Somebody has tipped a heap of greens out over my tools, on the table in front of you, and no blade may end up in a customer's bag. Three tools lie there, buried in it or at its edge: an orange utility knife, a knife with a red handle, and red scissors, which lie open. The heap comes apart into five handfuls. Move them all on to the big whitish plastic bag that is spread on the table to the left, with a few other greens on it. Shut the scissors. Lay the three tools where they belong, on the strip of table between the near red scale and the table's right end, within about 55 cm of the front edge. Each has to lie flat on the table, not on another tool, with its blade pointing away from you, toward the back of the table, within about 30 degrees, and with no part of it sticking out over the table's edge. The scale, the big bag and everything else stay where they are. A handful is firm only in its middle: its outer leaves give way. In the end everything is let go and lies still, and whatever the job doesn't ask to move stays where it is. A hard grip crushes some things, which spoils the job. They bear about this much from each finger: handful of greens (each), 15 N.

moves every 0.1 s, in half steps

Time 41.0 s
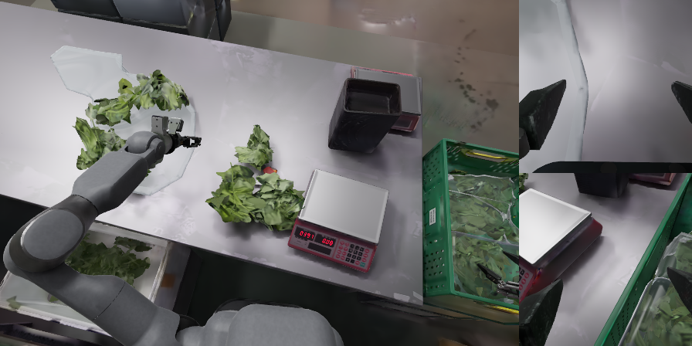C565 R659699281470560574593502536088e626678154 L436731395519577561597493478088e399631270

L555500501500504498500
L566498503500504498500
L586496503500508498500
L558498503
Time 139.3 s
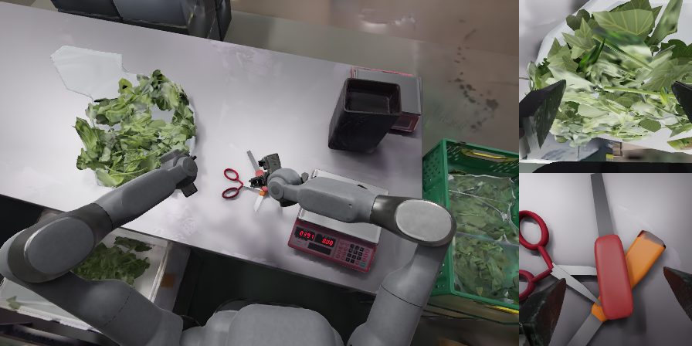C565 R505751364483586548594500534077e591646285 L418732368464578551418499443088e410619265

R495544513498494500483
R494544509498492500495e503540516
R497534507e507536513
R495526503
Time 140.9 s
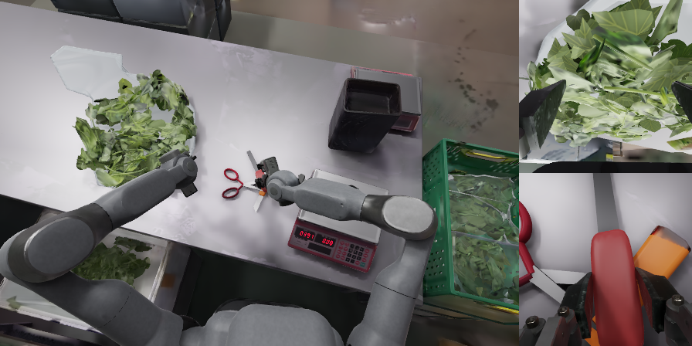C565 R504764368481586547593500538037e590657290 L418732368464578551418499443088e410619265

R498500500500500500462
R498500500500500500465
R500500500500500500465
R500500498500500500465
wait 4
R500482500
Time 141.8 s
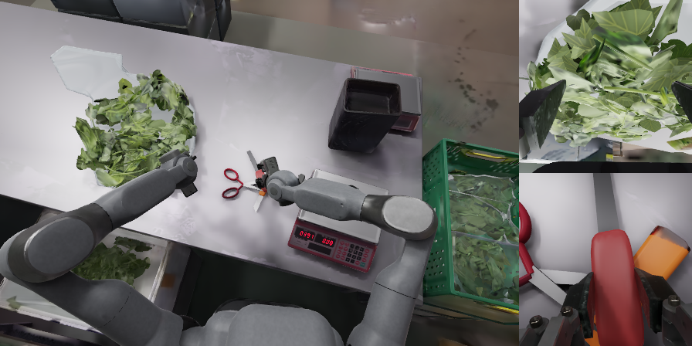C565 R504764368481586547593500538036e590657290 L418732368464578551418499443088e410619265

R500462500
R510438498502502500490
R520426496504506501490
R531408490504510501490
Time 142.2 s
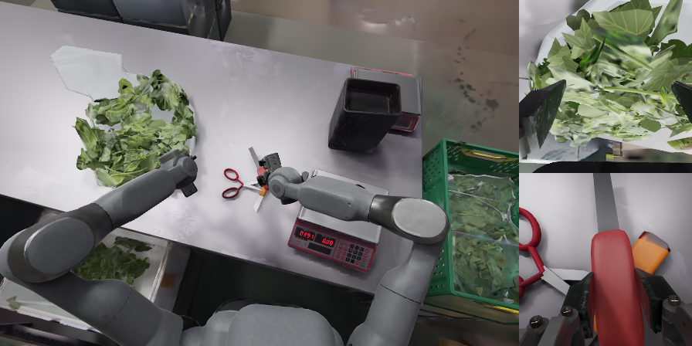C565 R507753366482586547594500535036e593651286 L418732368464578551418499443088e410619265

R538394484504512501490
R557396478506510501490
R573408469506506501490
R578444464
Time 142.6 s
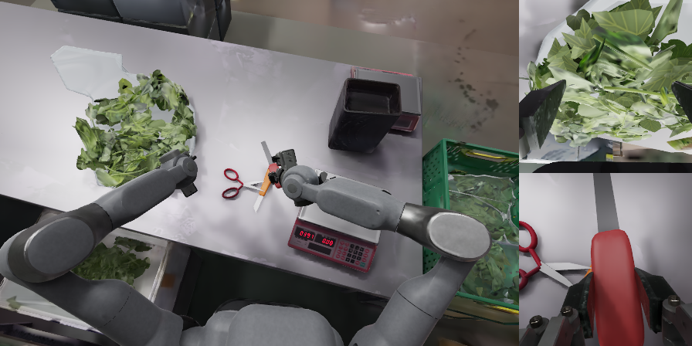C565 R518735360485585551596500529036e604643276 L418732368464578551418499443088e410619265

R571468467505500503490
R569486468504498501490
R546494476
R544496477500498502490
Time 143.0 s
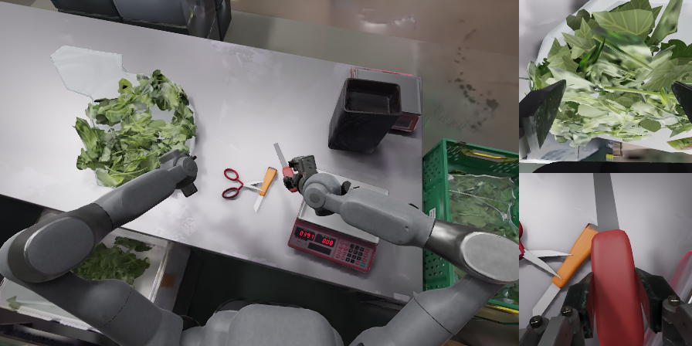C565 R529732355484584552595500530036e616642266 L418732368464578551418499443088e410619265

R556498472502496502490
R573500469
R548502474e533490451
R546500476502498502490e530488447
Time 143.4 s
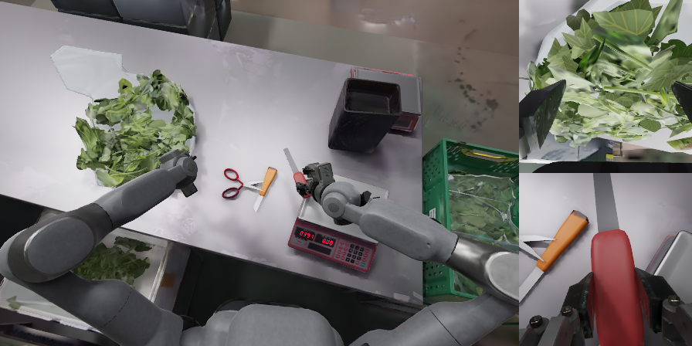C565 R540732350482583553595500532036e625644256 L418732368464578551418499443088e410619265

R560496474
R573500467502498502490
R546500476
R546500476e525500444
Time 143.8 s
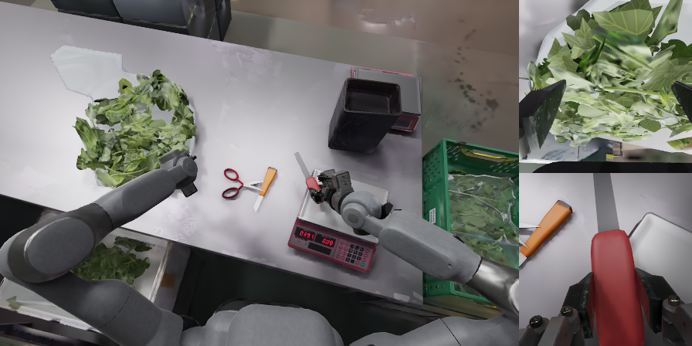C565 R550732345480582554594500534036e633647244 L418732368464578551418499443088e410619265

R555498470502498502490e528500429
R575498468
R550500476502500500490
R547500478502498502490
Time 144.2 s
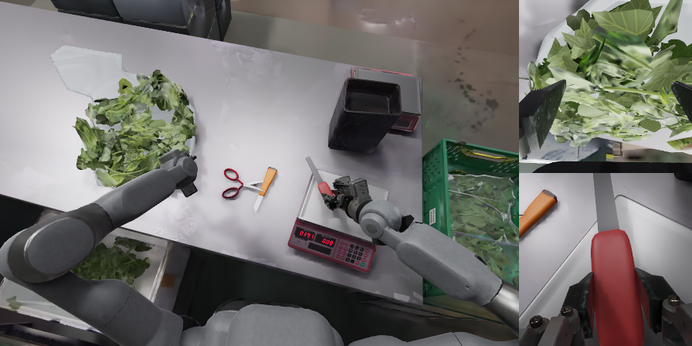C565 R561732339480581555594499535036e639650231 L418732368464578551418499443088e410619265

R553500471e526524425
R569500468503500504490e527534411
R549498478
R546498476
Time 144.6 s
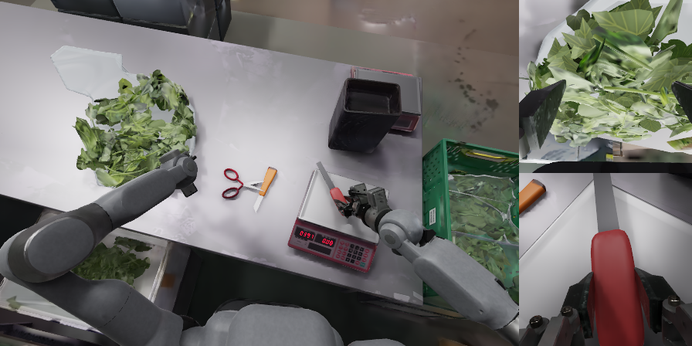C565 R572732334478580556593500537036e643655217 L418732368464578551418499443088e410619265

R555498470502498502490e495478425
R573498469504498501490
R553496479
R547496480500508502490e490484449
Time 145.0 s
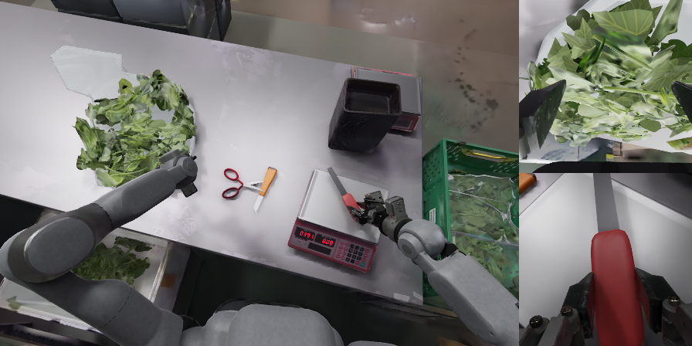C565 R582732329477579557593500537036e643654204 L418732368464578551418499443088e410619265

R558496474502514500490e478456441
R573498467502518498490
R550498476500512500490
R550498476500514500490e456424466
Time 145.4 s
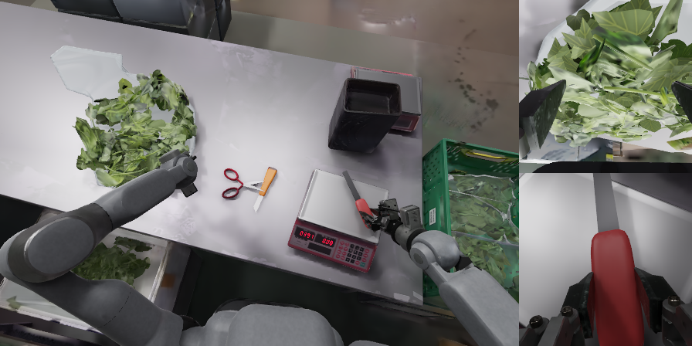C565 R593732324482578559596500528036e638646194 L418732368464578551418499443088e410619265

R560498472500518500490e440404467
R578504462497522496490
R552504473498516498490
R550500476500516500490e458448482
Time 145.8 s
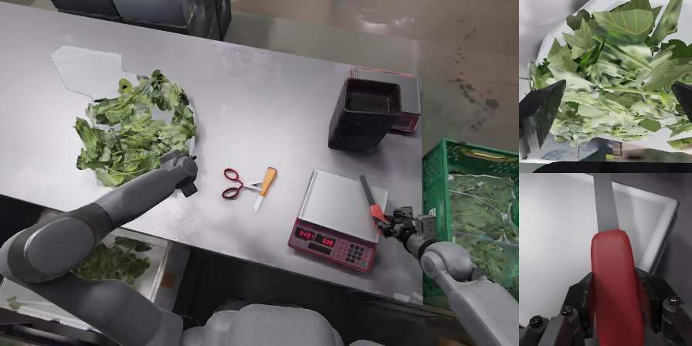C565 R604732318489579561599501517036e629633188 L418732368464578551418499443088e410619265

R560498472502518500490e449440480
R578504462497522496490
R550504474498516498490
R549500478500516500490
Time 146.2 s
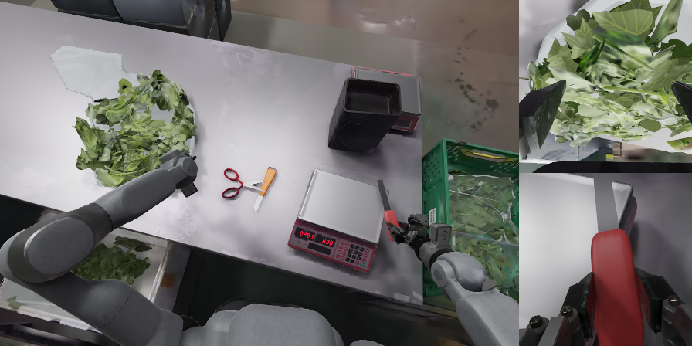C565 R615732313497579561600500505036e622625185 L418732368464578551418499443088e410619265

R560498472500518500490e468474482
R572500465500522500490e463470481
R552498475500516498490
R550504474500516500490
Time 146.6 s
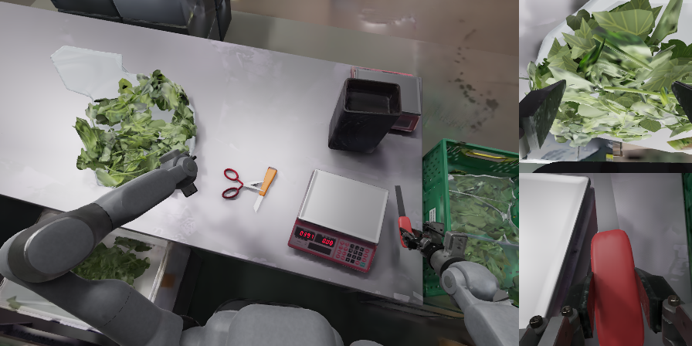C565 R626732307504579561600500493036e617622182 L418732368464578551418499443088e410619265

R559504468500520500490
R571508459500526500490
R548502476502516498490
R531522471500510500490
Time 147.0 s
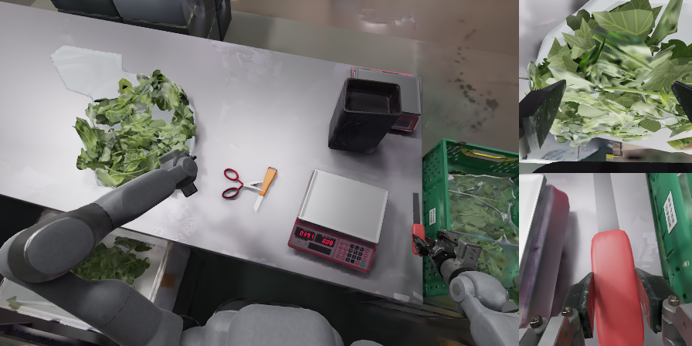C565 R636734301512579560598500480036e614621179 L418732368464578551418499443088e410619265

R525542462500508500490
R525552452498508500490
R507558456
R494564460
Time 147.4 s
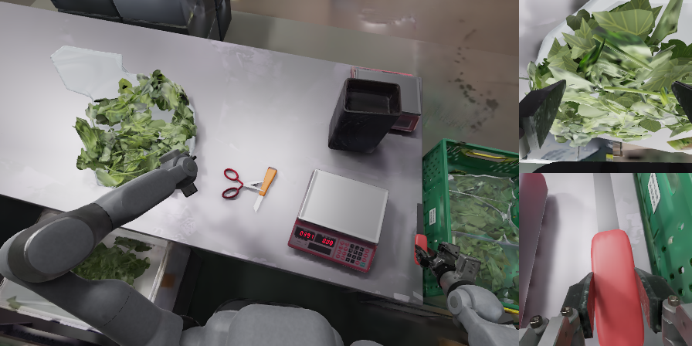C565 R640743293515578560597499477036e615621179 L418732368464578551418499443088e410619265

R486570460e516506519
R487570458e519506525
R487570458
R489562464
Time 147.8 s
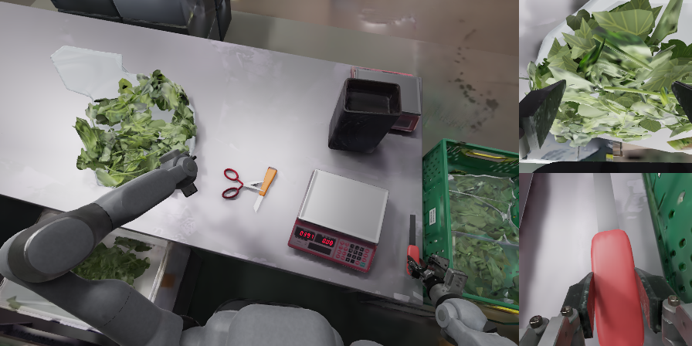C565 R638756287515578560597499477036e619623182 L418732368464578551418499443088e410619265

R491540475
R494534483
R498532488
R495534487
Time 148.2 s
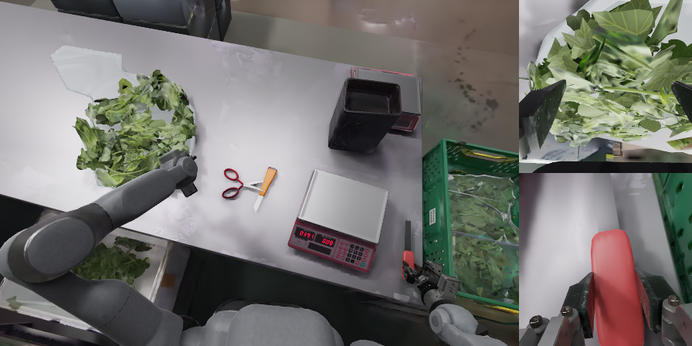C565 R637762284514579560597500477036e622626184 L418732368464578551418499443088e410619265

R498524490
R499520494
R502518498
R502516498
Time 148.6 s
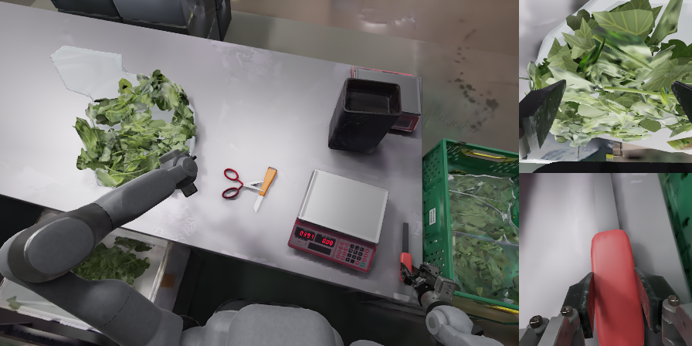C565 R636766283514579560597500477036e624628186 L418732368464578551418499443088e410619265

R502516498
R502514498
R502516498e509506516
R501516496e509504514
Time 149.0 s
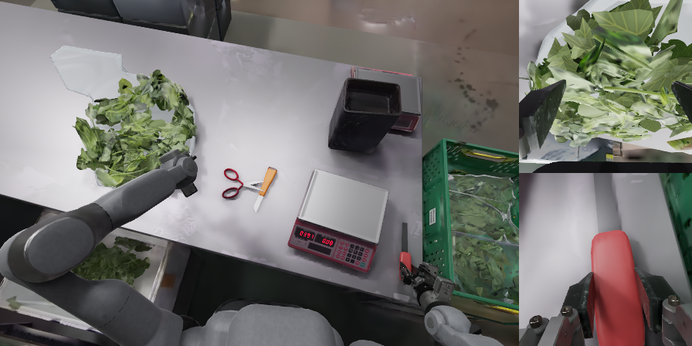C565 R637767284515578561597500477036e626629187 L418732368464578551418499443088e410619265

R498514492498500500522
R498514490496502501522
R498514488496502503520
R497504496500500500507
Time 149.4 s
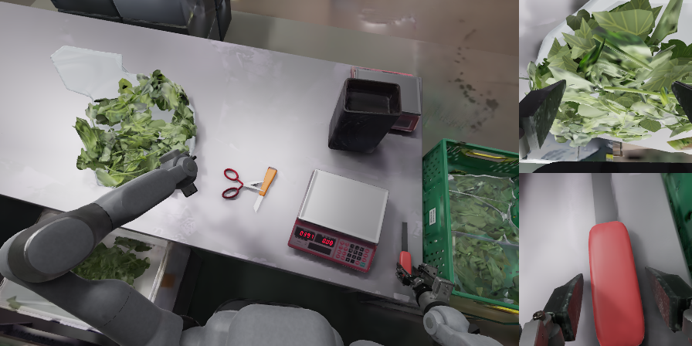C565 R637768283515579560597500476056e627629188 L418732368464578551418499443088e410619265

hold
hold
hold
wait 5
R500478502 L521494502492496491500
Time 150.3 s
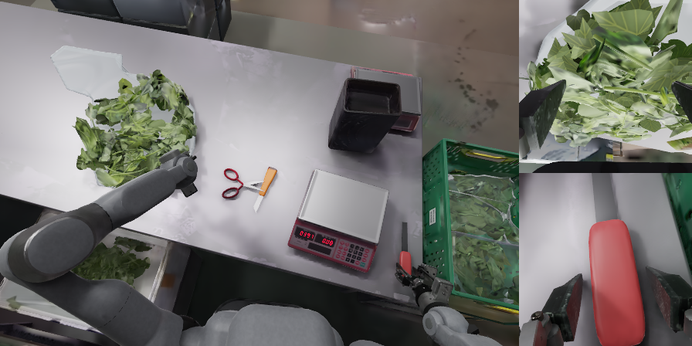C565 R636768282515579560597500476057e626629188 L419732367464579549419499442088e410619265

R500458502 L542486504483494485500
R507434517 L557478517480494482500
R510428529 L557482519480492480500
R510438529 L542488516485494485500
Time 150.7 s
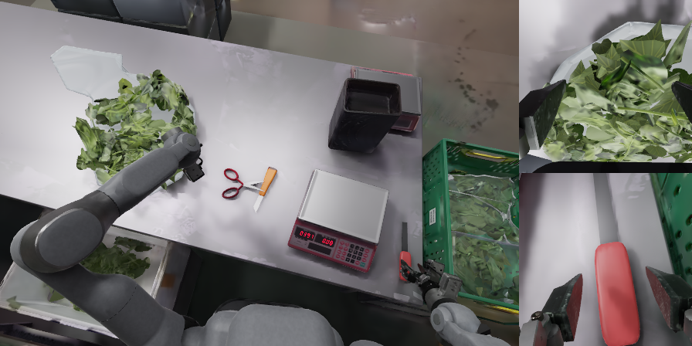C565 R637758285515579559597500476057e619623184 L429730368473590535422500438088e413620270

R510438531502498500532 L538494515487494486500
R513434532500500500532e466470493 L541504510485494485500
R519422541504500497524e464470495 L546504513484494483500e504528538
R511452526501498496508 L527502511492496489500e498522523
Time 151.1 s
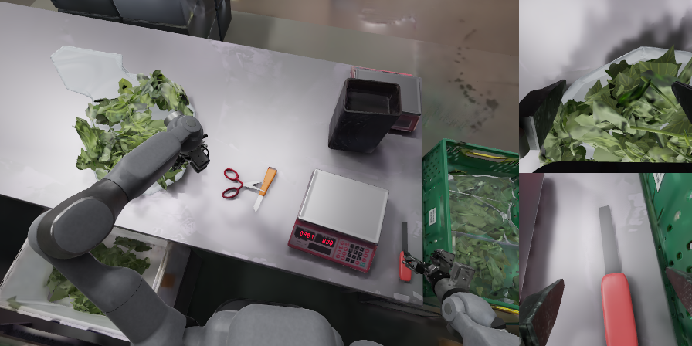C565 R639747290514579560597501476087e614618182 L437731369481595524424501435088e415623276

R511454526 L531510512491496487500
R511446533 L542520506484494483500
R515436542 L545522509484494481500
R514444538 L547528513483492479500
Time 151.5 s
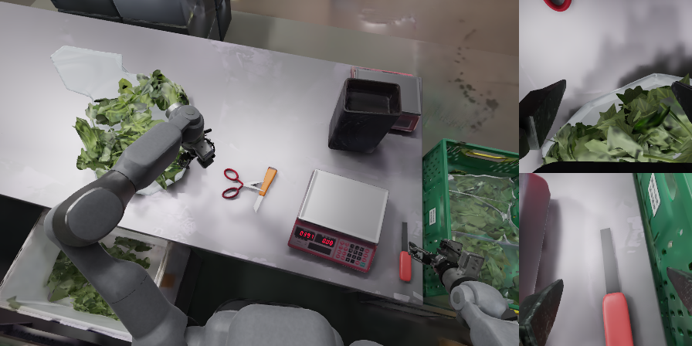C565 R640738296515579559597500476088e611616182 L445735370492599513427503431088e417628282

R511450533 L551540512481490475500
R508464521 L539532512486494482500
R504480511 L537534511484494483500
R502494502 L551538510481492477500
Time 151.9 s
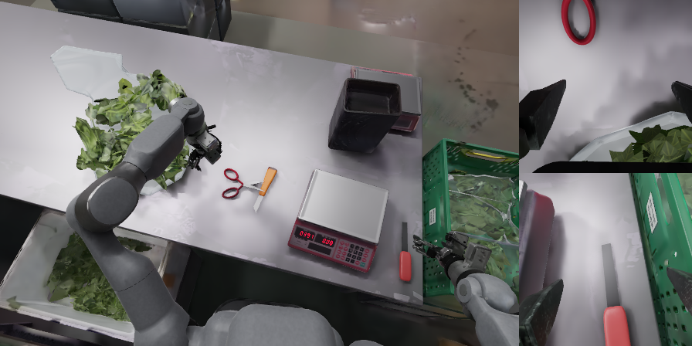C565 R642733299515579560597500476088e610616182 L455742371507600500432505427088e420636290

L535534511486494482500
L529530511487494486500
L535526509487494484500
L532528508487496486500
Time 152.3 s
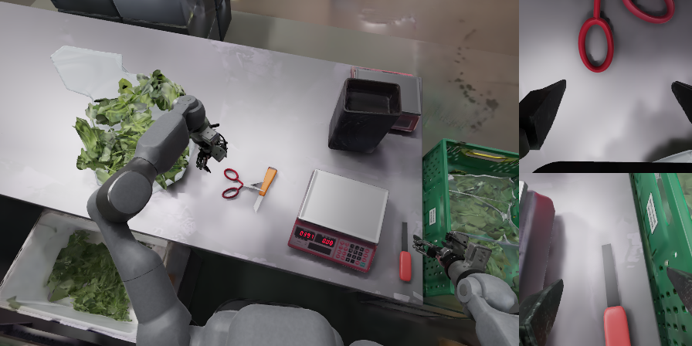C565 R642732299515579560597500476088e610616182 L462748372518598490435504424088e422645297

L522522508489496488500
L516510507496498493500
L511510506497498495500
L515510503494498493500
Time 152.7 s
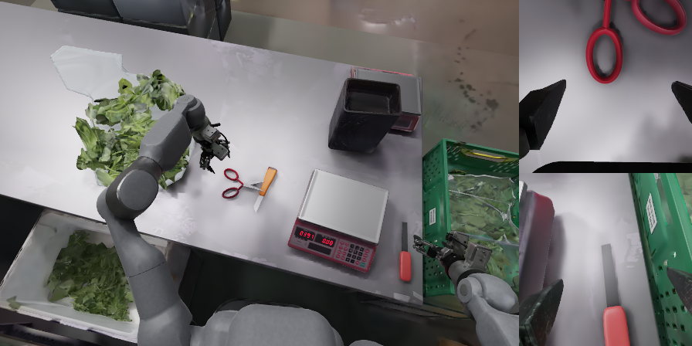C565 R642732299515579560597500476088e610615182 L465751372523596486437504423088e424650300

L513512502494498493500
L511510504497498495500
L511506504497498495500
L513508502497498495500
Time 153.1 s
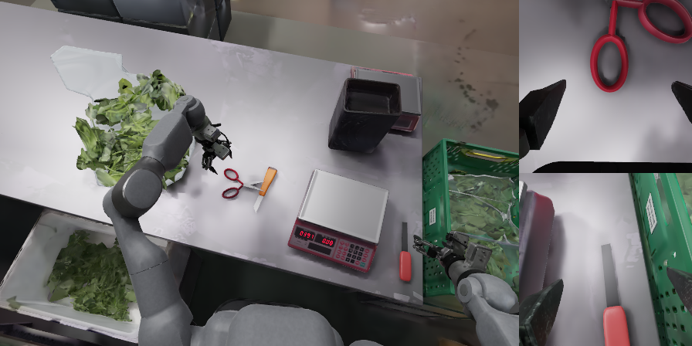C565 R642732299515579560597500476088e610615182 L467753373527595484438504422088e425654301

L511508502497498496500
L511508502497498496500
L506504501
hold
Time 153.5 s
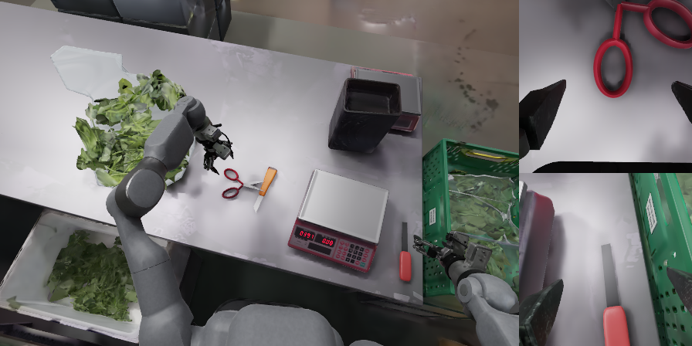C565 R642732299515579560597500476088e610615182 L469754373529594483439504421088e425656302

hold
hold
L506514499500502500488
L512530498500504500488
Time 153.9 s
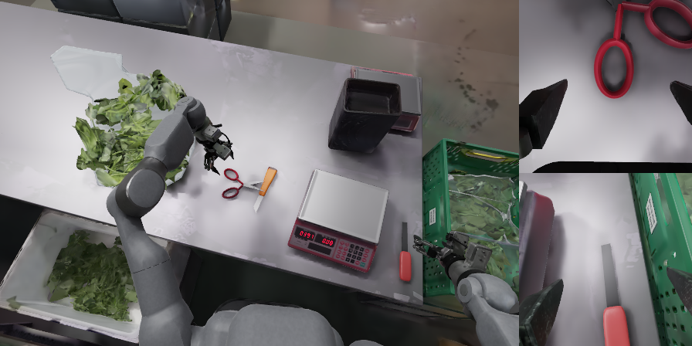C565 R642732299515579560597500476088e610615182 L469756373529594483438505421082e426656303

L516542497498504500491
L514542497
L510530500
L506524499
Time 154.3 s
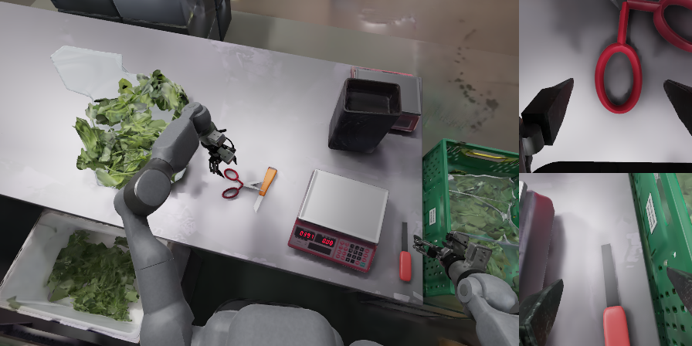C565 R642732299515579560597500476088e610615182 L472763372529594481437504422077e428660304

L504522499
L502522498
L499516496
L499514496
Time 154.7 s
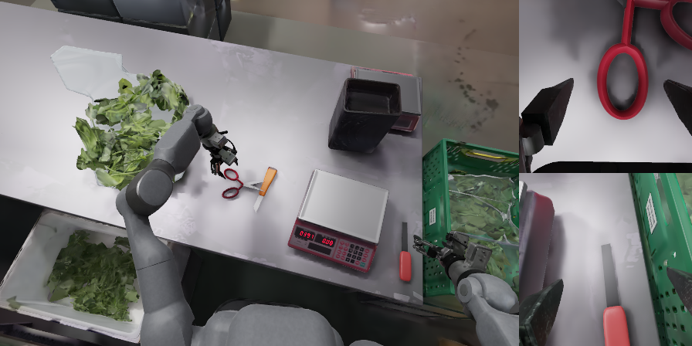C565 R642732299515579560597500476088e610615182 L473765373529594482437504422077e428661305

L499516496
L499520496
L499522496
L497514496
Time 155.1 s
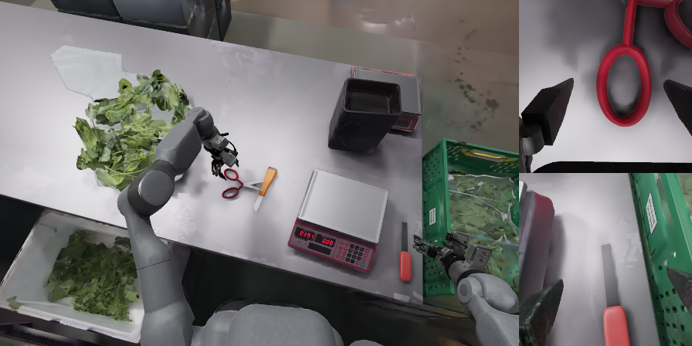C565 R642732299515579560597500476088e610615182 L474768372529594482437504422077e429662305

L495508497500502500460
L496504499500502500460
L496504499500500502460
L496504499500498502460
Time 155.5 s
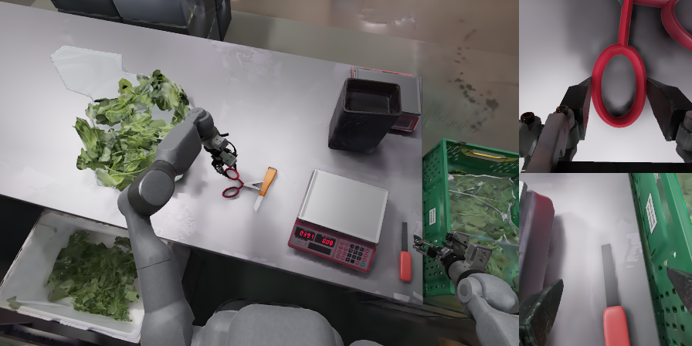C565 R642732299515579560597500476088e610615182 L474768372529594482437505423045e429663305

L496504499500500502460
L496502499500500500460
L496502499500500500460
L496502499
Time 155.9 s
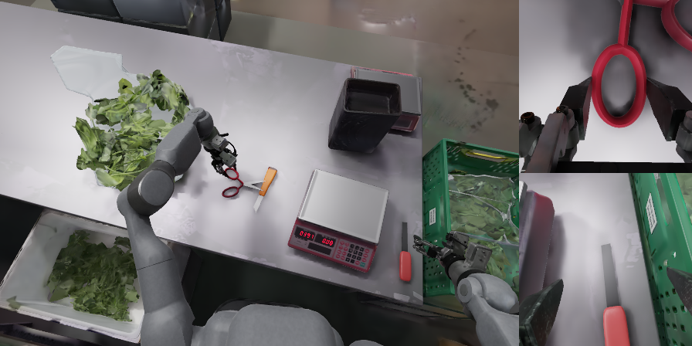C565 R642732299515579560597500476088e610615182 L473768372529594482437505423045e428662305

hold
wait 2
L500484498
L500464498
L503448504500484500490
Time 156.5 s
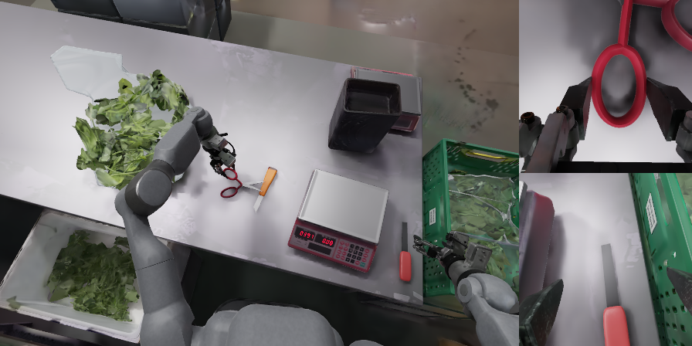C565 R642732299515579560597500476088e610615182 L472765371529594482438503421045e427660304

L507442507502470500490
L507454494502464500490
L509466482500462500490
L509478462498462500490
